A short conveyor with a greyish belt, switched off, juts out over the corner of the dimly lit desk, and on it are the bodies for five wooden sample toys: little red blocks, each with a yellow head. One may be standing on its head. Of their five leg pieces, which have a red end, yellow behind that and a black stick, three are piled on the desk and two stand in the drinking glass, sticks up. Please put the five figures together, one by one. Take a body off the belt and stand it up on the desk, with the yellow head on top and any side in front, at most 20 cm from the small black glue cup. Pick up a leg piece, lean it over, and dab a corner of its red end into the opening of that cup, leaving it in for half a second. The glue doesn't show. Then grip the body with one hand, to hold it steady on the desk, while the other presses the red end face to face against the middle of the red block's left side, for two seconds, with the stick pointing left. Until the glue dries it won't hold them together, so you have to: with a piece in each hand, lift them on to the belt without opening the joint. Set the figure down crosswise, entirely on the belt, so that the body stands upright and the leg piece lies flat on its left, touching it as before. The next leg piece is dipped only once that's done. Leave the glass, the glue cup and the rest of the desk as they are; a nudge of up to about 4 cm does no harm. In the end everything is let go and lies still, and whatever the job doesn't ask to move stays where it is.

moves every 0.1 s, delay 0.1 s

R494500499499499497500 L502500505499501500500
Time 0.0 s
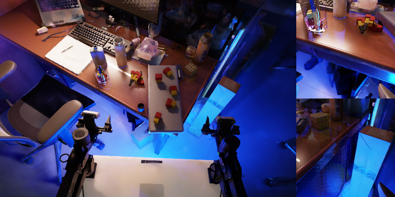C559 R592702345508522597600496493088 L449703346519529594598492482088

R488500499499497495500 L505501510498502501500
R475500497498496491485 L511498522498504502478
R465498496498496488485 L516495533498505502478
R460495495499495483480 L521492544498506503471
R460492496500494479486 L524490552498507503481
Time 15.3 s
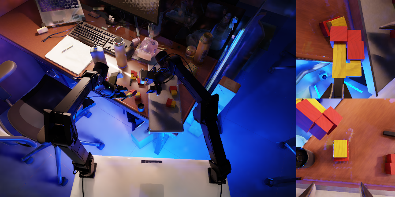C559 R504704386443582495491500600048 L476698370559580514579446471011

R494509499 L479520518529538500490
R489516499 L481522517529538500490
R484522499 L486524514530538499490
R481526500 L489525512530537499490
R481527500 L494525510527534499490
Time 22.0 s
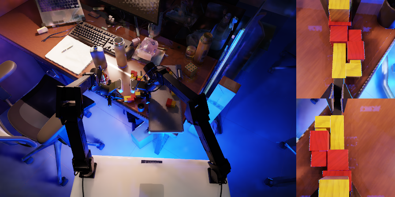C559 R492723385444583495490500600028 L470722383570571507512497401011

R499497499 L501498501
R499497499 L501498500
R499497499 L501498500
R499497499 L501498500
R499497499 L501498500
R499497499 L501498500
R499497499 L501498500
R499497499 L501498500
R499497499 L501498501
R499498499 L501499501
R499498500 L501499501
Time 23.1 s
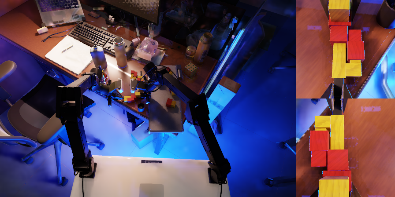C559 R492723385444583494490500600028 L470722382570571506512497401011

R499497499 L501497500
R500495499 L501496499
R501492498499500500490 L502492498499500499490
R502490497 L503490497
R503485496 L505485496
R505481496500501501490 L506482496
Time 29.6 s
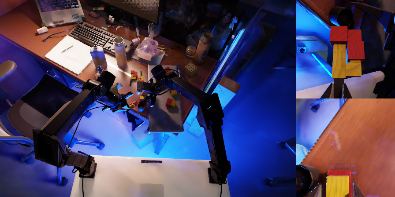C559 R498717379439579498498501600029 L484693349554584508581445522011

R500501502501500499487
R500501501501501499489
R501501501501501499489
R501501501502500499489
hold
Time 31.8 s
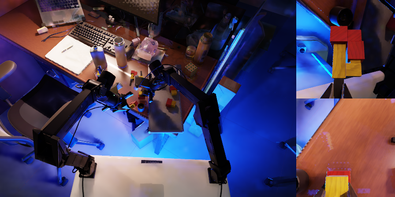C559 R496713385441581501497496600022 L484693349554584508581445522011

R486507497495493503490
R491508495496495504490
R493507493497497504490
R493502494498498504490
R494501495498498504490
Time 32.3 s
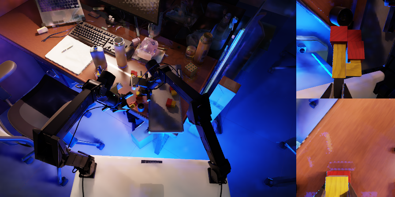C559 R493717386441581496492499600022 L484693349554584508581445522011

R495501495498498503490
R495500495498498502490
R496500494
R496500494
R496500494
R496500494
R496500495
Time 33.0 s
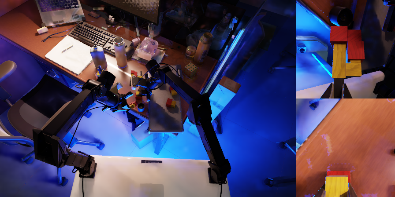C559 R492717386440580496492499600022 L484693349554584508581445522011

R498500496
R500500498
hold
hold
hold
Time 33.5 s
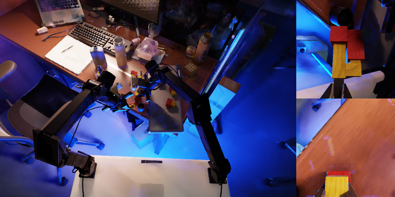C559 R491717385439579494491500600022 L484693349554584508581445522011

hold
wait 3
R500500501500500500514
R500500501500500500512
R500499502500500500508
R499496504
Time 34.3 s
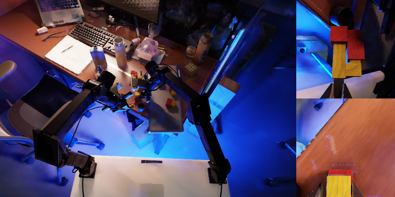C559 R491718385440580493490502600032 L484693349554584508581445522011

R502493503 L503501502
R505493502 L506502505
R511484503 L516505511
R516475503 L524508516501499499490
R522468504502501500509 L523508516
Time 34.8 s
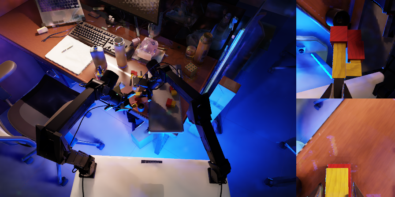C559 R494716385440580493490502600033 L488694351554584507581446522011

R526468504502501499509 L518506514
R523477503501500497512 L510502509
R519485503501500496508 L505500505
R511493501501500497500 L501499502
R505499500
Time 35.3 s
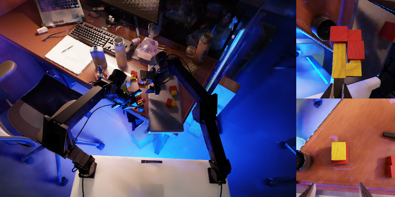C559 R503705387442581494491501600048 L494696355555583508580445523011

R502499501
R502498502
R501497502
R501497502
R501497502
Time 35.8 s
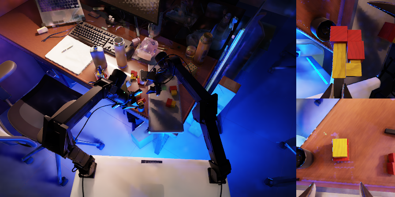C559 R504706386443582494491501600048 L494696355555583509580445523011

R500498501
R500498501
hold
hold
hold
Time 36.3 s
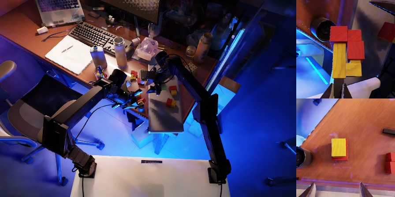C559 R504705387443582495491500600048 L494696355555583509580445523011

hold
L500503500
L501506500
L500512499
L500516499
L500515499
L501513501
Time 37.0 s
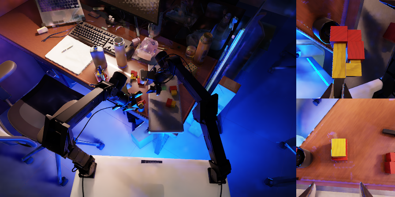C559 R504705387443582495491500600048 L494700355555583509580445523011

L501509501
L500506500
L500503500
hold
hold
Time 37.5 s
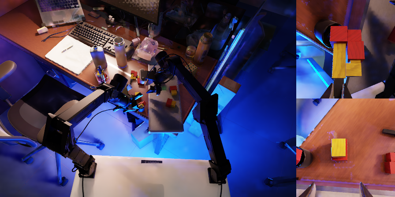C559 R504705387443582495491500600048 L494703355555583509580445522011

hold
L499500499
L500499499
L499492499
L499486499
L493481505503503500490
L486479509506507500490
L475483518512515501490
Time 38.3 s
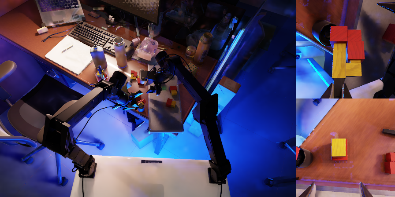C559 R504705387443582495491500600048 L493699357555583510581444520011

L469489522516522501490
L465500525521529501490
L467506524524534500490
R499501500 L471512522527536500490
R499502500 L474514521528537500490
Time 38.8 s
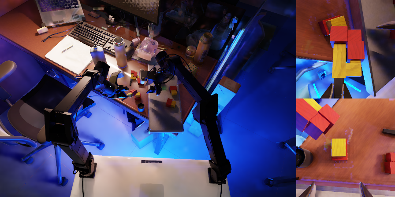C559 R504705387443582495491500600048 L477698370558580513580446474011

R494508499 L478518520529538500490
R490515499 L481522518530537500490
R483522498 L485524514530537499490
R480527498 L488524513530537499490
R480530498 L493525510527535499490
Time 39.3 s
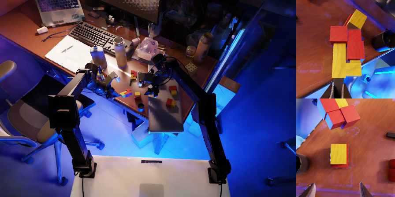C559 R500710386443582495490499600048 L466710379565575511548471417011

R481528499 L496524509526532498490
R483524500 L503518506519524498490
R485521499 L508512505513516498490
R490516499 L510503503507508497490
R493512500 L511499501503503496490
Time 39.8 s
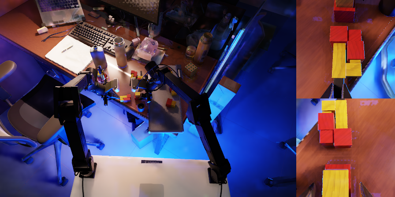C559 R493721385443582495490500600048 L464722383568573507513497401011

R497507501500500500469 L507497499501501496490
R498505500499500500469 L505496498500500497490
R499504500499500500481 L504496498499500497490
R499503500500500500489 L503495498499500497490
R499503499500500500489 L503495498499500497490
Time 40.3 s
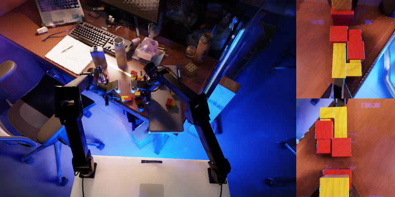C559 R492722385443582495491500600028 L466722383569572507511500401011

R499503500500500500489 L503495498
R499503500 L503496499
R499503500 L502497500
R499502500 L501498500
R500502500
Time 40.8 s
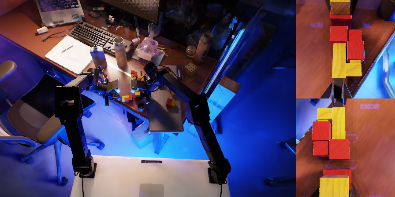C559 R492722385443582495491499600028 L466721383570571507511498401011

R500502499
R500502500
R500502500
R500502499
L502500501
L506501502500501500490
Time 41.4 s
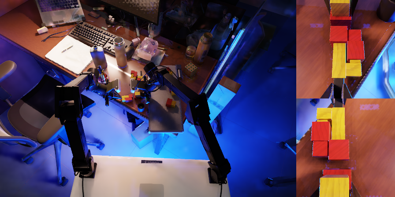C559 R492722386443582495491499600028 L467721383570571507511498401011

R500502500 L509502504
R500502500 L511503505501501501490
L508504504
R500502499 L506504503
R500502499 L506503503
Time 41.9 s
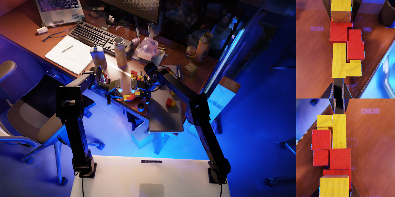C559 R492722386443582495491500600028 L469721384570571506511498401011

L506503503
L506503502
R500502499 L506503502
R499502499 L505503502
R499502499 L505503502
R500502499 L505503502
R500502499 L500500500500500500490
R499502499
R500502499
hold
R499502499
R499502499
R500502499
hold
R500502499
R499502499
R499502499
hold
R500502499
R500502499
hold
R499502499
R500502499
R500502499 L503500500
R499502499 L504500501
R500502499 L503500501
R500502499 L503500501
R499502499 L503500501
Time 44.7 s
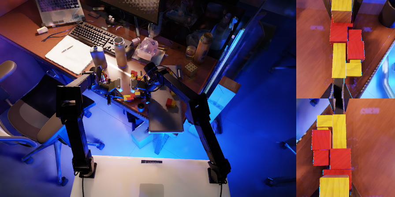C559 R492722386443582495492500600028 L469721384570571506511498401011

R499502499 L503500501
R500502499 L500500500
R500502499
R499502499
R499502499
hold
R500502499
R499502499
R500502499
R499502499
R499502499
R500502499
hold
R500502499 L501500500
R499502499 L502500500
R500502499 L502500500
R499502499
R499502499
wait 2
R500502499
R500502499
R500502499
R499502499
R500502499
R500502499
R499502499
R499502499
R500502499
R500501499 L502499500
L502498500
R499499499 L502498500
R500497499 L502497500
R500497499 L502497500
R499497499 L501497500
R498497499 L501497500
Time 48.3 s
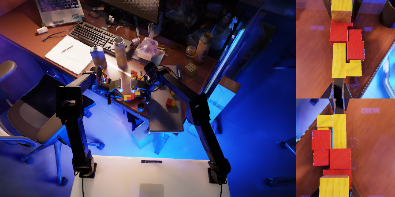C559 R492722386443582495492500600028 L469721384569572507511498401011

R498497499 L501498500
R498497499 L501497500
R498497499 L501497500
R498497499 L501498499
R498498498 L500498499
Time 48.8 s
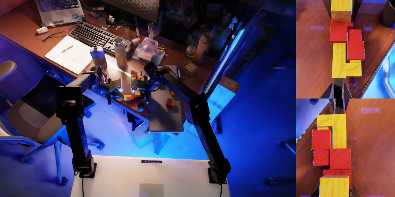C559 R492722386444583495492500600028 L469721384569572506511498401011

R498498499 L500498499
R498498499 L500498499
R498498499
R498498499
R499498499
R499498499 L501498501
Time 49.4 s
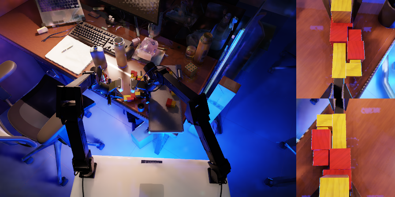C559 R492722386444582495491500600028 L469721384569572506511497401011

R499498500
L501499501
hold
L501499501
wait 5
R500498498 L502498499499500500490
R500497497499500500490 L502497498
R501494497 L502493497
R501491496 L503490496498500500490
R503485495 L505485496
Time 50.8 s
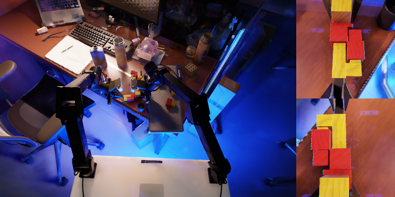C559 R492720385443582495491500600028 L469719383570571506511497401011

R505482495 L507482495
R509480493 L511480493
R511480490500501501490 L514480491
R515482487 L518482489
R517483486 L520484488
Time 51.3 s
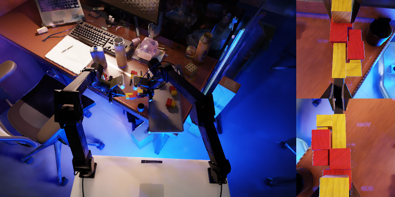C559 R497711382443582496493500600028 L474710380570571505511496401011

R519487483501500501490 L522487486500499501490
R520489481 L523489485
R521492481 L524491486
R522494481 L525493486
R523496480 L526495486502499501490
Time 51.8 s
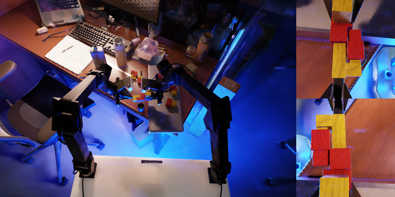C559 R508704373443582498494499600028 L485703372571571504510495401011

R523496480499500501490 L526496487
R523498480 L526497487503499501490
R523499479 L526498488503499502490
R523501480 L526499488503499502490
R523501480 L526500489503498501490
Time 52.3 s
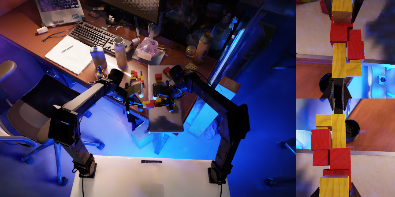C559 R521702363444583497495500600028 L498701361571571502509495401011

R523503480 L527501490504498501490
R523504481 L527502491504498501490
R523505482500500502490 L527503491505498501490
R522506482 L527504492505498500490
R521508484501501502490 L526506493505499500490
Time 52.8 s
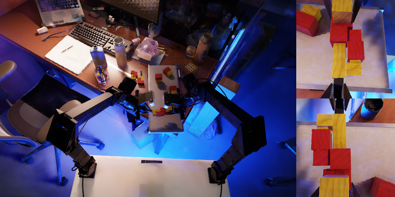C559 R533704352444583497495500600028 L511703351570571501507494400011

R519509486 L525507494505499500490
R515511490500501502490 L521509496506500500490
R512513493 L518511498505500500490
R507513497501501501490 L512512501505500500490
R504512500 L509511503505500499490
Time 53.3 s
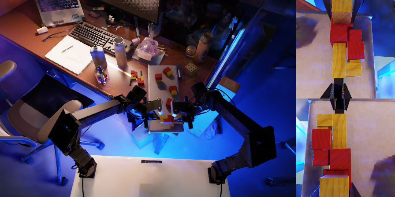C559 R542709345443582498497501600028 L519707344570571499505494400011

R502510502501501501490 L506509505505500500490
R501508503 L504507506504499500490
R500505503 L503505506504499500490
R500504503 L502504506504499500490
R500503503 L502503506504499501490
